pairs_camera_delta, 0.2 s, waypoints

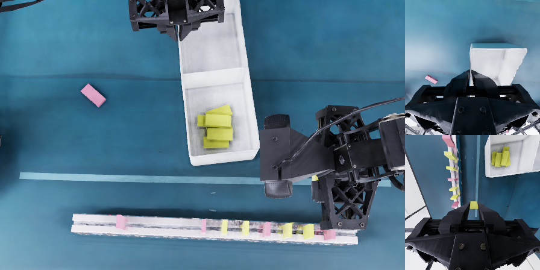R 159 58 643, -16 24 96, 2 -97 25, 19. L -44 -180 816, 0 27 96, 99 -11 3, 2. Camera 798, -1 -27 -96

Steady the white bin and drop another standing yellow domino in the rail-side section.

R: position x=-55 y=-56 z=+12 rotation rx=-0.7 ry=+3.7 rz=+0.0 grip=-19 | L: position x=-1 y=+2 z=+0 rotation rx=+0.0 ry=-0.1 rz=-0.1 grip=-2
